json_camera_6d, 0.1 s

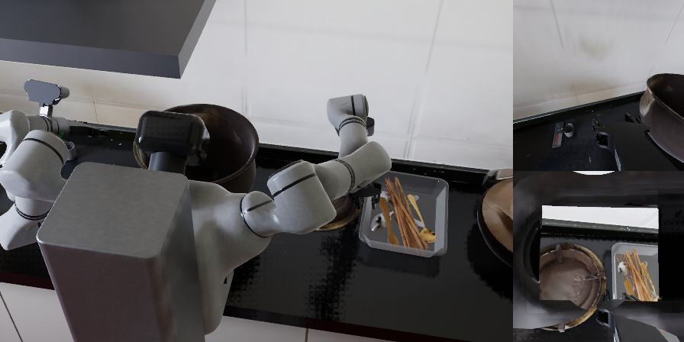R 284 84 1652, 23 69 69, 95 -1 -31, 31. L -412 -107 1624, 33 -5 94, 91 28 -30, 66. Camera 1234, 0 -73 -68
{"right": {"position": [0.284, 0.084, 1.652], "rotation": [0.208, -0.727, 0.654, 0.951, -0.005, -0.308], "gripper": 0.031}, "left": {"position": [-0.412, -0.107, 1.624], "rotation": [0.252, -0.957, -0.142, 0.910, 0.285, -0.301], "gripper": 0.066}}

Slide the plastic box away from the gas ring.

{"right": {"position": [0.283, 0.086, 1.656], "rotation": [0.199, -0.729, 0.655, 0.955, -0.006, -0.297], "gripper": 0.003}, "left": {"position": [-0.412, -0.107, 1.624], "rotation": [0.252, -0.957, -0.142, 0.910, 0.285, -0.301], "gripper": 0.066}}
